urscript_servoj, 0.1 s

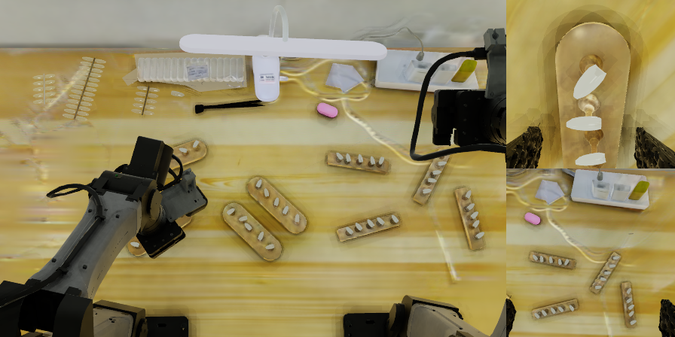R joints -13 77 96 -82 -5 -12, 278 -271 308, 46 0 -89, 1 -100 0, 94. L joints -13 78 36 -47 0 42, 186 187 19, 1 -1 -100, -82 -57 0, 61. Camera 1 22 967, 30 0 -96, -1 -100 0
servoj([-0.2186, 1.3385, 1.6718, -1.4341, -0.0936, -0.2040]) # right
rq_move(0) # right
servoj([-0.2197, 1.3600, 0.6299, -0.8209, 0.0026, 0.7332]) # left
rq_move(90) # left

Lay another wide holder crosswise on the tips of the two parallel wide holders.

servoj([-0.2302, 1.3872, 0.6290, -0.8139, -0.0042, 0.7197]) # left
rq_move(87) # left
